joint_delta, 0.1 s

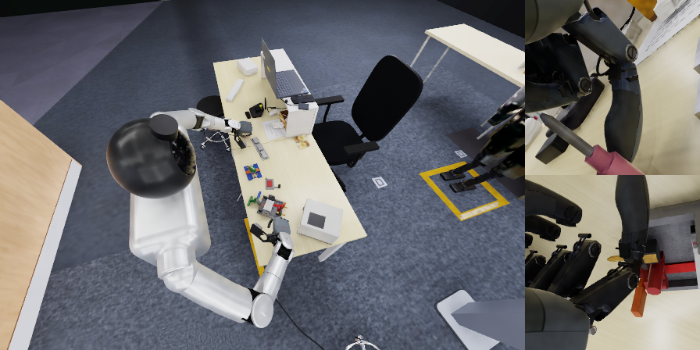R joints -42 -34 67 -82 30 26 -29, 322 -159 71, -31 13 -94, 40 92 0, 38, tips 22 90 51, 6 152 133, -22 87 78, -43 102 82, -63 120 75. L joints -35 46 -59 -39 -39 6 -8, 422 569 12, 5 38 -93, -99 12 -1, 9, tips 20 -60 64, 13 -123 130, -18 -101 59, -38 -117 63, -56 -130 67. Camera 177 -462 1081, 19 52 -83, 94 -34 0

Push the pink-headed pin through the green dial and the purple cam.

R500500500500500500500502t500500500i500500500l500500500 L511550510400523451522491
